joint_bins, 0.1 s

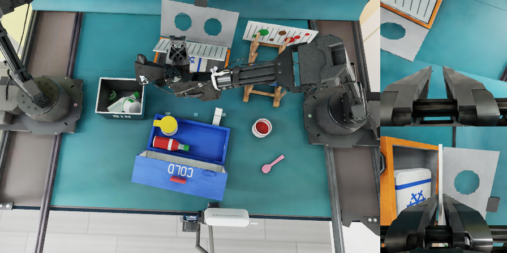R joints 0 38 -13 -61 70 23, 167 59 107, 82 12 -56, 56 -2 83, 4. L joints 49 18 -21 -10 100 122, 297 162 232, -20 -6 -98, -27 96 -1, 15. Camera -277 6 836, 27 0 -96, 4 -100 1

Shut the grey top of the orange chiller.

128 129 127 128 128 127 0 128 128 128 128 128 128 58
